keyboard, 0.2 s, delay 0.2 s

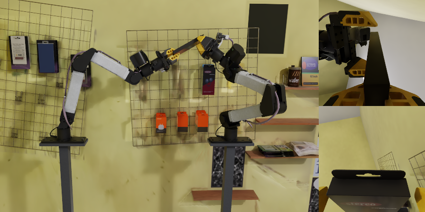R 191 -3 1461, -79 -58 21, 4 28 96, 93. L 84 53 1451, 86 -49 10, -50 -82 28, 11. Camera 667, 0 21 98, 100 -1 0

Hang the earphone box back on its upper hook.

R> x10 L> x8
